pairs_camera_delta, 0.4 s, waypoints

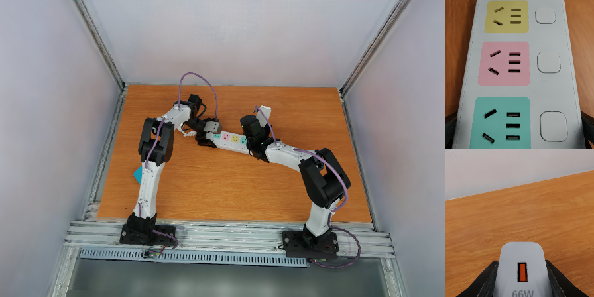R 150 -121 1032, 20 -58 79, 96 26 -6, 29. L -31 -48 1137, 68 47 56, -24 87 -44, 78. Camera 999, 1 -47 -88

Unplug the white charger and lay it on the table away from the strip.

R: position x=+53 y=-11 z=+17 rotation rx=-8.1 ry=-2.7 rz=-0.2 grip=-17 | L: position x=-14 y=+19 z=+18 rotation rx=-1.8 ry=-5.5 rz=+2.8 grip=-17
